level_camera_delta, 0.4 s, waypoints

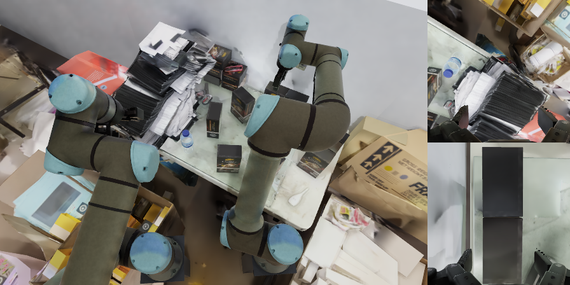R 306 855 819, 0 100 0, -50 0 -87, 80. L -284 632 457, -4 89 45, -100 -2 -7, 87. Camera 1041, 0 86 51, 100 0 0

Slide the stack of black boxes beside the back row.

R353506465501542500501
